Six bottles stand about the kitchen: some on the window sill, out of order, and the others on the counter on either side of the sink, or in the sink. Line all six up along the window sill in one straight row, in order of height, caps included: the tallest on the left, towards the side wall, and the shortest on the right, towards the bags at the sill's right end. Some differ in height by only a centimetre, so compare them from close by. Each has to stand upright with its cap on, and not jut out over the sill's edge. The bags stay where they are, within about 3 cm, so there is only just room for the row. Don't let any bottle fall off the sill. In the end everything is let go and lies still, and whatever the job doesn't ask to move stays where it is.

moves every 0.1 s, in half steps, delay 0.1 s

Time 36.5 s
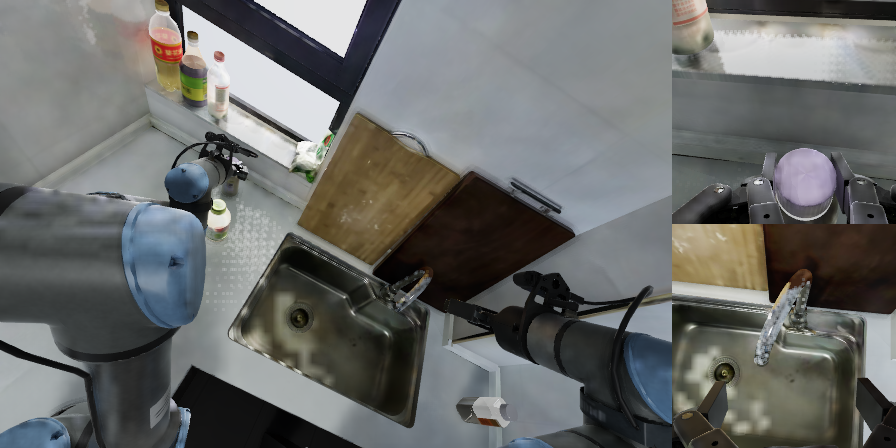C553 R613611285510589544597500477088 L481674403519557580597500477039

L502484502
L502464502
L513432505
L520414508500502500490
L538394514
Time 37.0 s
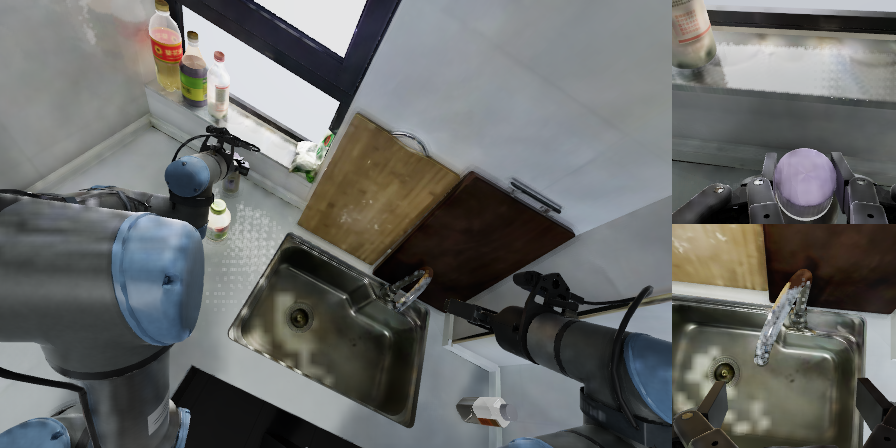C553 R613611285510589544597500477088 L482667404519557580597500477039

L545384519500504500490
L550388522
L545398521500504500490
L541418520
L539424520502504500490
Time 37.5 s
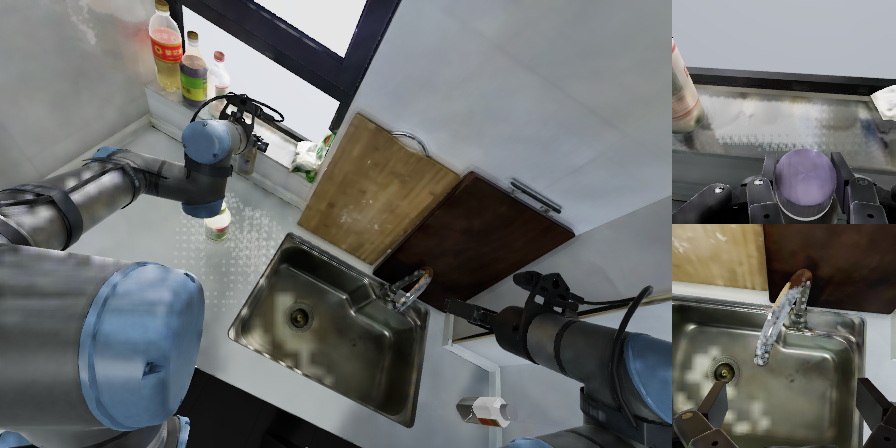C553 R613611285510589544597500477088 L492642408521558579597500474039

L536440523
L536446525
L537462531500502500490
L538478535
L543488546
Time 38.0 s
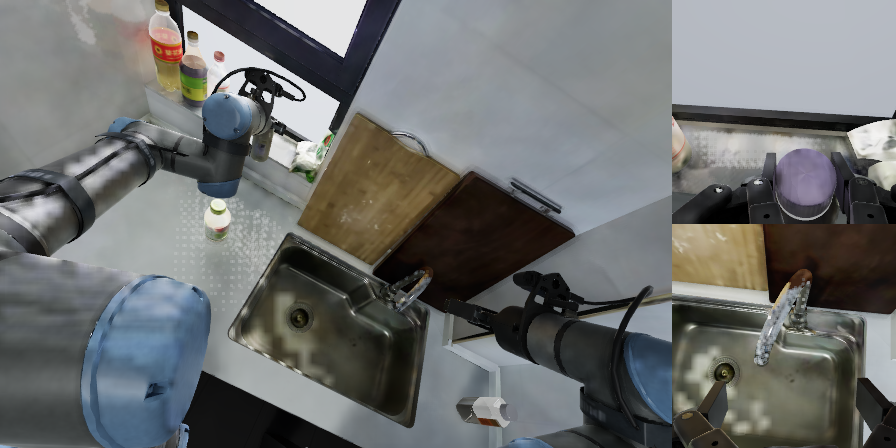C553 R613611285510589544597500477088 L501632414522557579596500473039

L548492551500502500490
L554500558
L554506560500504500490
L551514554
L543518546
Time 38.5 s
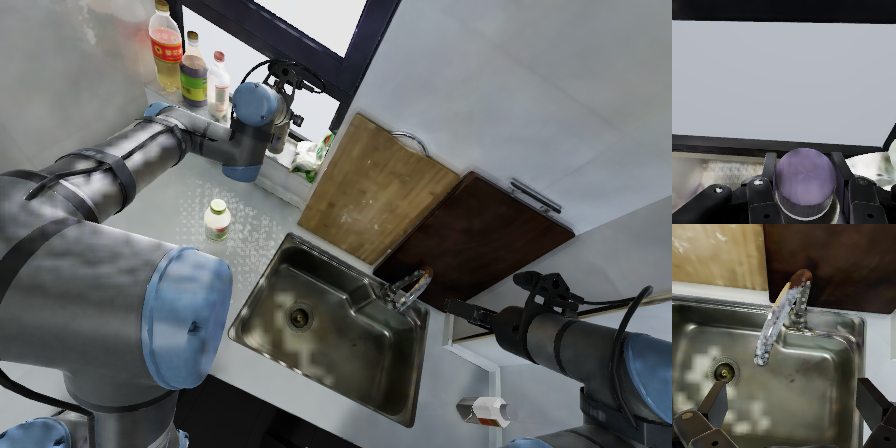C553 R613611285510589544597500477088 L511631426524557579596500471039

L531528530
L523532522
L512530510
L507522505
L500512500
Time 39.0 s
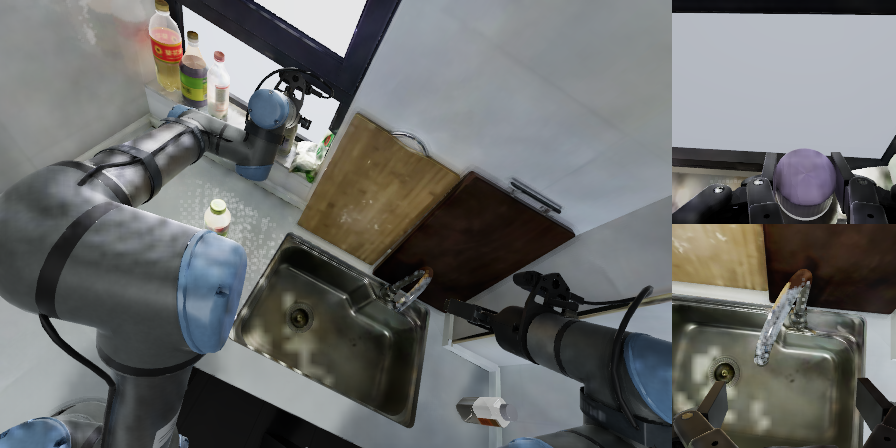C553 R613611285510589544597500477088 L517637431524557578596500471039

L500508500
L500506500
L500506500
L500506500
L500506500
L500506500
L500506500
R520494489500504500500 L500504500498502500520
R538488479500508500500 L500504500498502500520
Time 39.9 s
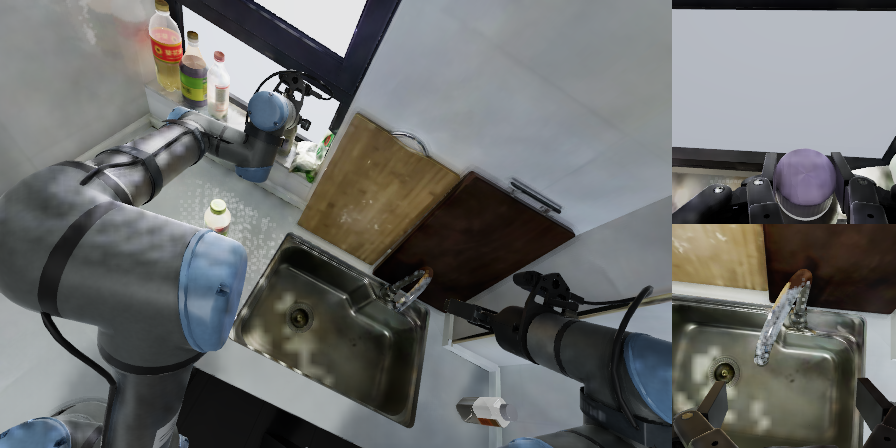C553 R613611285510589544597500476088 L517638431524557579596500471039

R573478459500518500500 L496492480498502500521
R591474449500526500500 L490476463500500500513
R611468439500538500500 L496466427
R617468437500544500500 L507466408500504500500
R621466437500546500500 L529474381500506500500
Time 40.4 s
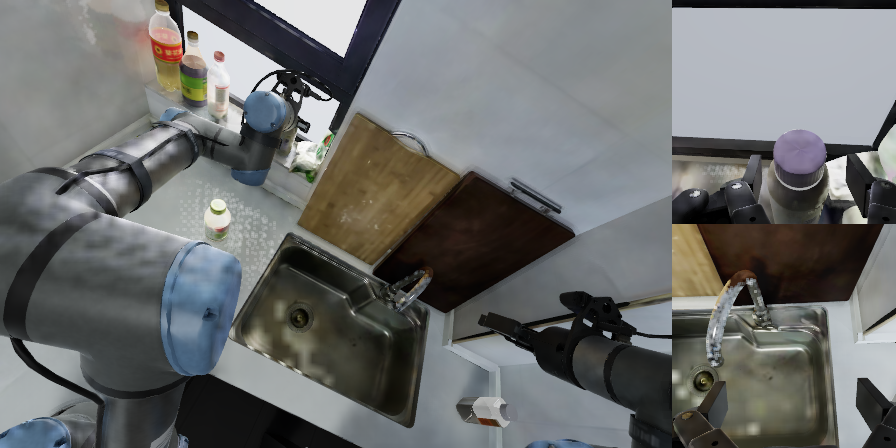C553 R631606275518589542591500459088 L516635423525558578595500470059

R623466434500546500500 L544480372500510500500
R615466438500540500500 L559490366500510500500
R610468439500536498500 L561492368500510500500
R586476454498524498500 L571496374500510500500
R566482463498516500500 L577496377500510500500
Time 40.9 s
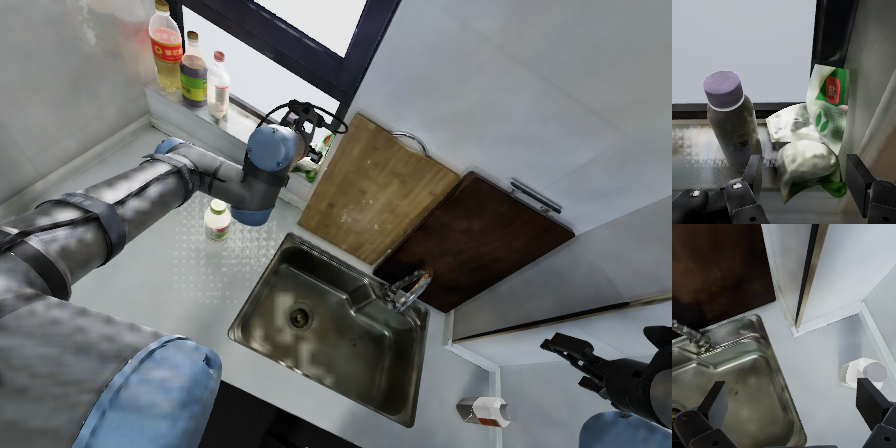C553 R659598260532589533572500430088 L528632392531558575593500462059

R533490483500508500500 L585498383500512500500
R514496491 L589498384500512500500
L590500386498512500500
L592500386498512500500
L592500386498514500500
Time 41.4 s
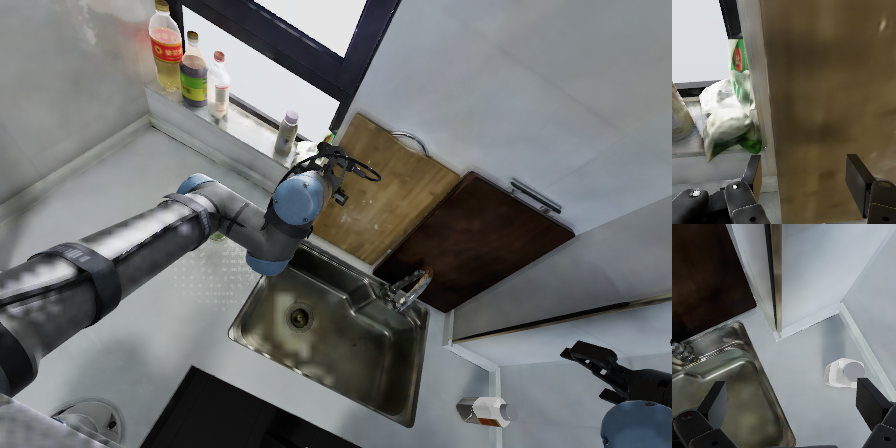C553 R663597257533589532569500428088 L546632368537559572589500455059

L592500386500514500500
L592500388500514500500
L592502386500514500500
L592500388498514502500
L592502386498514502500
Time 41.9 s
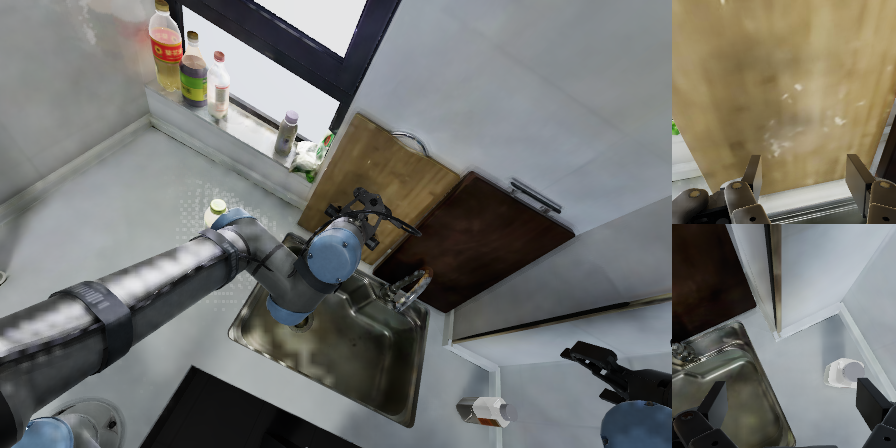C553 R663597257533589532569500428088 L567633342544560567584500445059

L592500388498514500500
L594502387500516500500
L594502387498516500500
L594502387498514502500
L592504388498514500500
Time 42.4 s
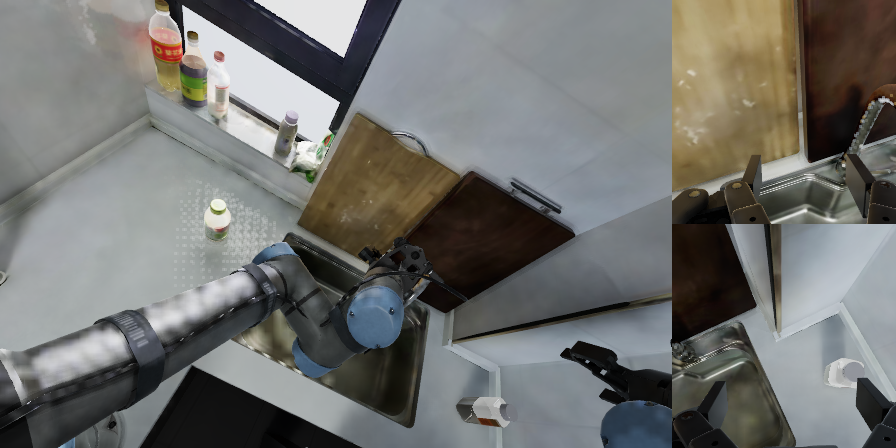C553 R663597257533589532569500428088 L588634317551561561577500436059

L594504389500514500500
L595508391498516500500
L599508390498514502500
L600514394498514502500
L602516396500514500500
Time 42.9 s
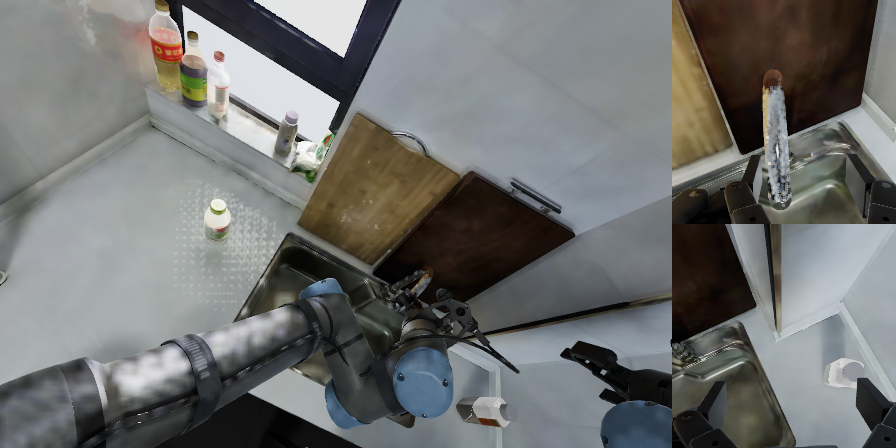C553 R663597257533589532569500428088 L610635292557562554569500427059

L603522402500514500500
L606524403500514500500
L608526405498512502500
L608526405498512502500
L608526405498512502500
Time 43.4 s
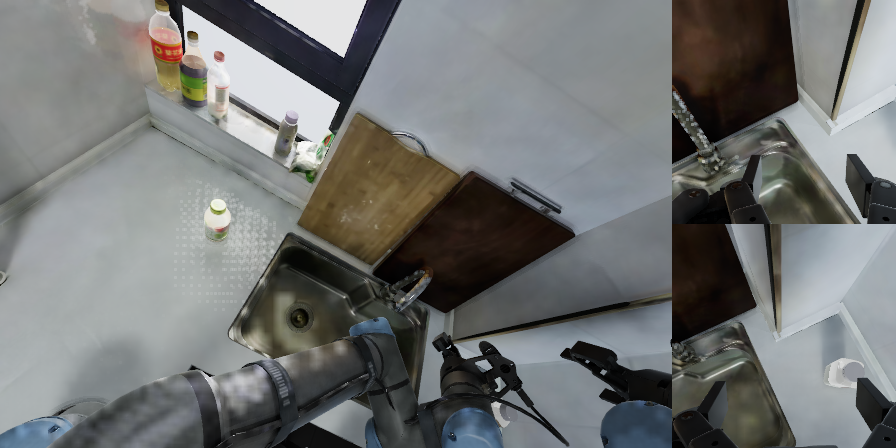C553 R663597257533589532569500428088 L636641267562563547560500420059

L608528405500512500500
L608528405500512500500
L608528405500510500500
L607530407498510502500
L607534407498510502500
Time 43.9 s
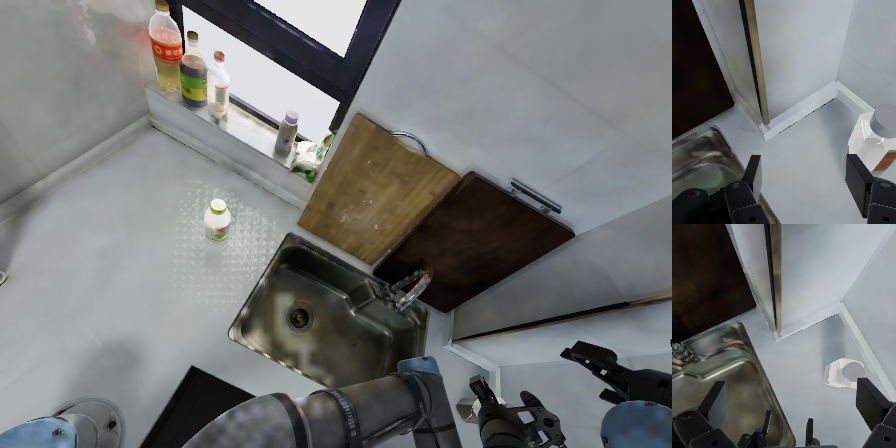C553 R663597257533589532569500428088 L661647246565564541553500415059

L599544421498510500500
L592552433500508500500
L568552467
L553544488
L526526505
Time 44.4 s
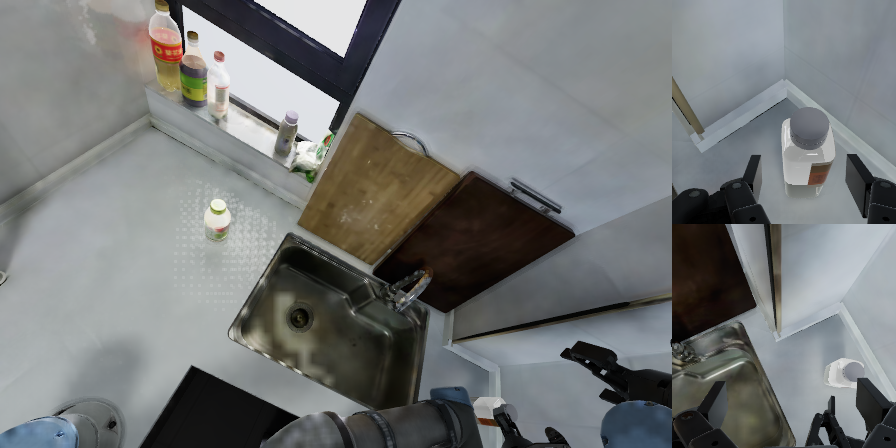C553 R663597257533589532569500428088 L679657233567564537548500412059

L513510503
hold
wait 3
L518510506
L533518511
L551530518
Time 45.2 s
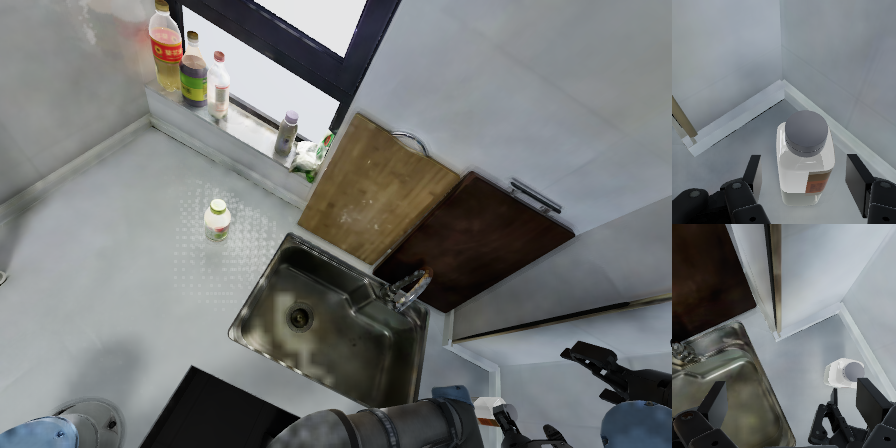C553 R663597257533589532569500428088 L683660234567564537548500412059

L556534521
L552538521
L544538521
L530530516
L523522513
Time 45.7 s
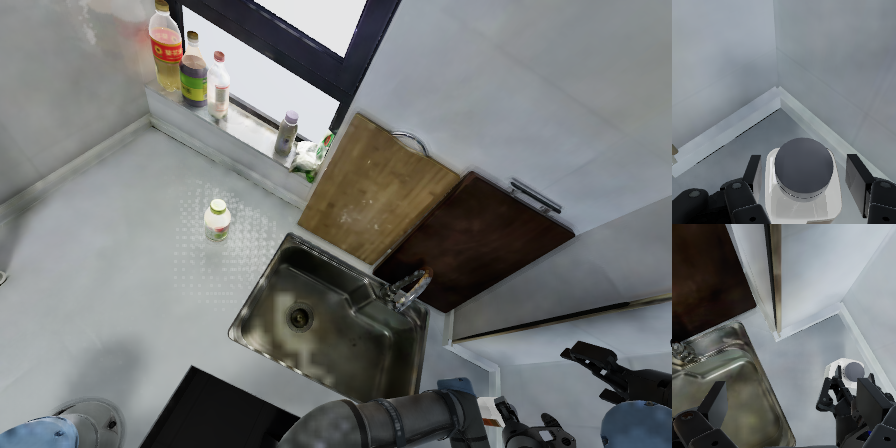C553 R663597257533589532569500428088 L694667239567564537548500412059

L511510506500500500460
L505506503500500500460
L500502500500500500460
L500502500500500500460
L500502500500500500460
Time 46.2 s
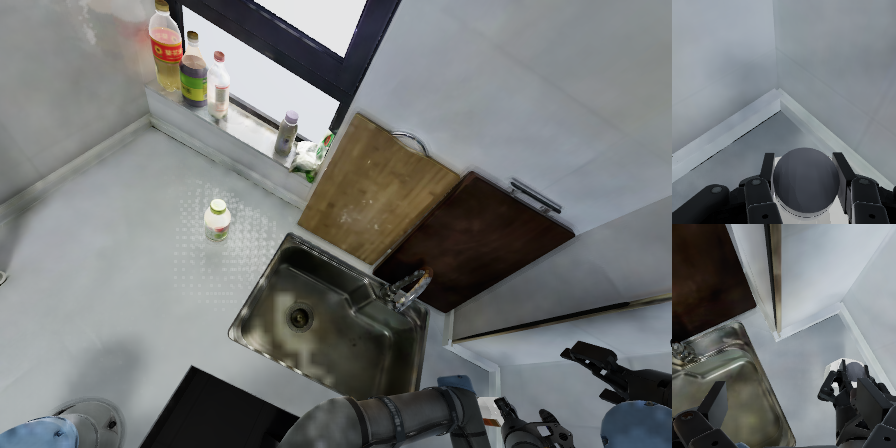C553 R663597257533589532569500428088 L696669240567564537548500412041

L500502500500500500460
L493484504
L485466505
L453448520500498500490
L427434532500496498490
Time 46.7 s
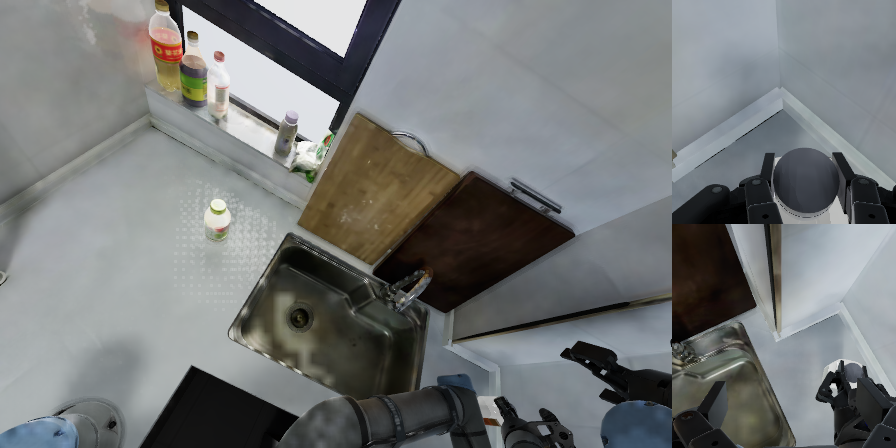C553 R663597257533589532569500428088 L694668241567565537548500412041

L394438548500494498490
L381444553500494498490
L369454557500492500490
L369458557502492500490
L367462556502492498490
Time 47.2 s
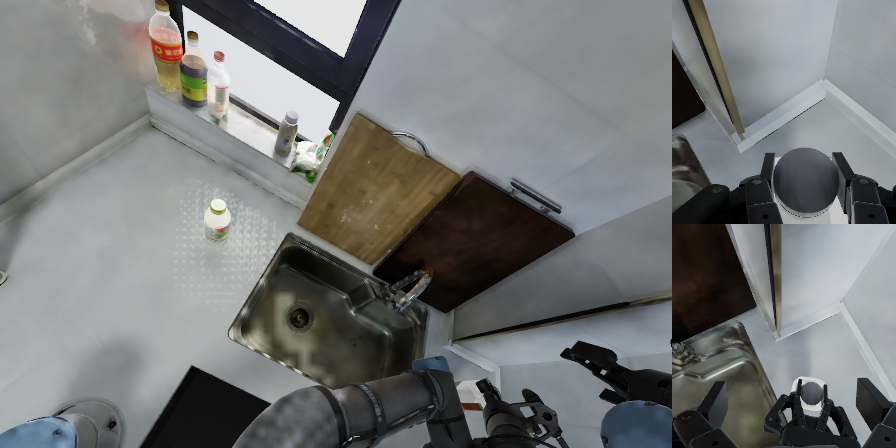C553 R663597257533589532569500428088 L669657252565565540552500415041

L364464554502492498490
L364466552500492498490
L366468550500490498490
L364472550500490498490
L363472548500490498490
